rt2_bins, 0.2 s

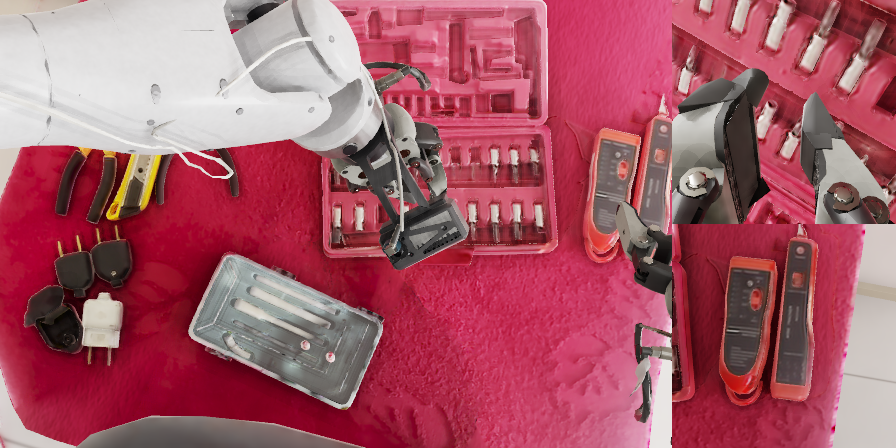R 450 -230 163, 80 15 -59, 18 -98 0, 121. L 433 -3 58, -2 -51 -86, -60 69 -40, 13. Camera 197 8 956, 19 6 -98, 29 -96 0

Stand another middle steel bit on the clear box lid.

0 128 128 128 128 128 128 0 133 123 125 139 116 119 227
